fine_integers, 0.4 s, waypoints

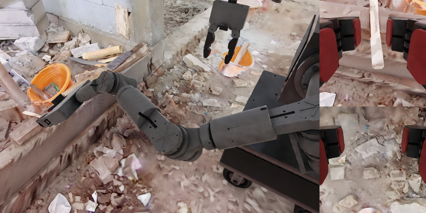R 438 -273 373, -1 24 -97, 100 7 0, 106. L 880 527 343, 74 14 -66, 15 -99 -4, 60. Camera 135 823 1058, 37 -61 -70, -84 -54 2
43788,-27330,37290,-20178,-21599,-2472,10586,87976,52730,34280,-27638,-1832,-12526,5955

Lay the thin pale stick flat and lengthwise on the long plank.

43685,-27541,37235,-20174,-21555,-2474,10583,87995,52616,35099,-27647,-1829,-12496,10551
